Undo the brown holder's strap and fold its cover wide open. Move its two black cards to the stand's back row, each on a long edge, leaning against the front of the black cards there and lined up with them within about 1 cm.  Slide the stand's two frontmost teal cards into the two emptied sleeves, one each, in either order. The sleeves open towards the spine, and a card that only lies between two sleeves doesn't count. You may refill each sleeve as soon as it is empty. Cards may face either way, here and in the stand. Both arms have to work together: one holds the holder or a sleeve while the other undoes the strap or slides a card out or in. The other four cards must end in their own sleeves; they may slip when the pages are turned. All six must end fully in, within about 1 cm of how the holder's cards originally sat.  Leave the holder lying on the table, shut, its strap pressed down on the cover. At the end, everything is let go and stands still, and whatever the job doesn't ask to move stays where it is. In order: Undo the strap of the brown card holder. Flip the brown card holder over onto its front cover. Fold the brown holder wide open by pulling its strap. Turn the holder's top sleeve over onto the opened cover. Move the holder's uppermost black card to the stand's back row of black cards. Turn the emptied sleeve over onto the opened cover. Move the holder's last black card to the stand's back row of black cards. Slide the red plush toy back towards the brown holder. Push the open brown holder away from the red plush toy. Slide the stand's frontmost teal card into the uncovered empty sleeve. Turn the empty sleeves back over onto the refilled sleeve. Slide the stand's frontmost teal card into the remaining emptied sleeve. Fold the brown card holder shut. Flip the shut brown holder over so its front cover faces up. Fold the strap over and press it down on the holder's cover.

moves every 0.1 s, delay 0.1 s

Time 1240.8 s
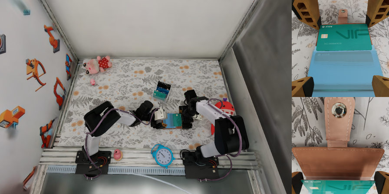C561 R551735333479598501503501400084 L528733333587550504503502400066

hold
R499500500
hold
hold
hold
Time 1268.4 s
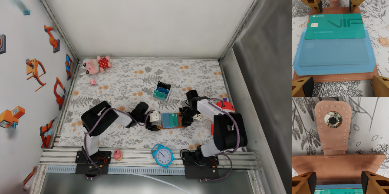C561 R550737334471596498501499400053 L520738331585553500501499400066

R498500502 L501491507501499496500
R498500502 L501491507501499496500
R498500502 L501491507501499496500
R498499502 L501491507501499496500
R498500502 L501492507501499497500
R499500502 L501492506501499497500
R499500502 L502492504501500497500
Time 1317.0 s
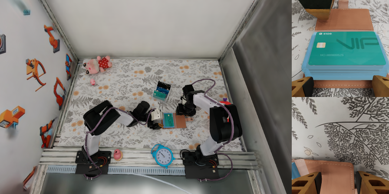C561 R554738344485599499599515495040 L523738334585552504505499400066

R494491501501499503500
R494491501501499503500
R494491501501499503500
R494491500501499503500
R494491501501499503500
R494492501501500503500
R494492501501500503500
R494492501501499503500
R495492501501500503500
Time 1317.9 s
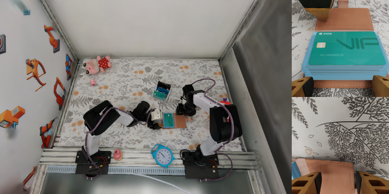C561 R554737344485599499599515495040 L523738334585552504505499400066

R495493501501500503500
R494493501501500503500
R494493501501499503500
R495493501501500503500
R495493501501500503500
R495494501501500503500
R494494501501500503500
R494494501501500503500
R494490501501500503500
R493487502501500503500
R492484502501500504500
R491482502502500505500
R489480502502500506500
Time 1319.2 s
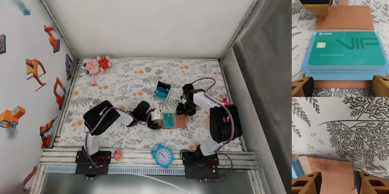C561 R554735344485599497599514495040 L523738334585552504505499400066

R487477502503500507500
R486475502503500508500
R484475502503500509500
R482476502503500510500
R480477502503500510500
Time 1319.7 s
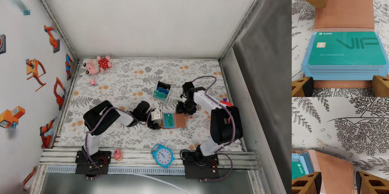C561 R552731344484599497599516495040 L523738334585552504505499400066

R479477503503500510500
R478478503503500510500
R478479503503501510500
R478481503503501510500
R479483502503501510500
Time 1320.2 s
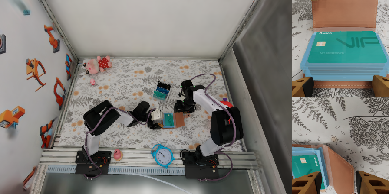C561 R548727344481598497598519496040 L523738334585552504505499400066

R480484503503501510500
R481485502503501510500
R482486502503501510500
R483488502503501510500
R484488502503501510500
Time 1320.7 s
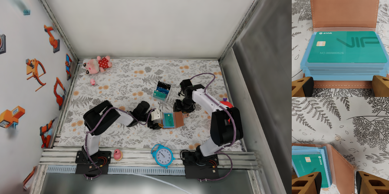C561 R547726345481598497598519495040 L523738334585552504505499400066

R484488502502500510500
R484488501502500510500
R484489502502500510500
R485489502503500510500
R485489502503500509500
R485490502503500509500
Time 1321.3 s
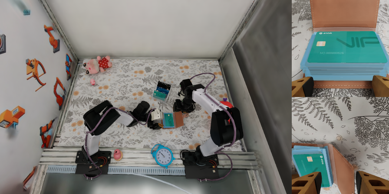C561 R547725345480598497598520495040 L523738334585552504505499400066

R486490501502500509500
R486490501502500509500
R486490501502500509500
R487491501502500509500
R491492501502501506500
R495494501502501504500
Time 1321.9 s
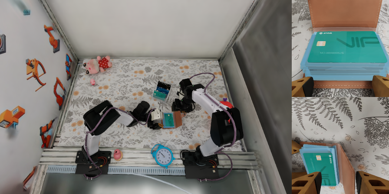C561 R543724345474597498597526496040 L523738334585552504505499400066

R500495501502501502500
R501496501
R507497503503502499500
R510497504504502497500
R511498505504502496500
